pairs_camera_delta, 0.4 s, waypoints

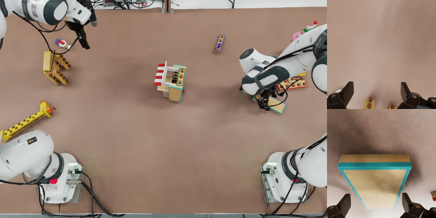R 575 -28 1098, 59 62 51, 55 -78 30, 88. L -383 -331 1020, 1 36 93, 34 88 -34, 82. Camera 1038, -1 -35 -94

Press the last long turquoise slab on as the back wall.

R: position x=+2 y=+0 z=+1 rotation rx=+1.4 ry=+0.3 rz=-0.3 grip=-10 | L: position x=-1 y=+0 z=+0 rotation rx=+0.1 ry=+0.1 rz=+0.7 grip=-1
